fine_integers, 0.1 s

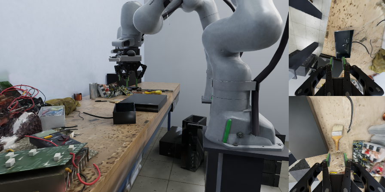R 595 -226 144, 1 4 -100, 98 -20 0, 51. L 400 153 164, 4 -10 -99, 94 35 0, 36. Camera 98 987 275, 27 -94 -19, -96 -28 0
59518,-22602,14402,-24202,-19685,-465,5068,39969,15296,16371,17400,25114,-881,3577

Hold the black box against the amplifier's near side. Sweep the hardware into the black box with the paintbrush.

59203,-22868,14748,-24256,-19753,-255,5008,40277,16733,16872,17451,25663,-412,3570
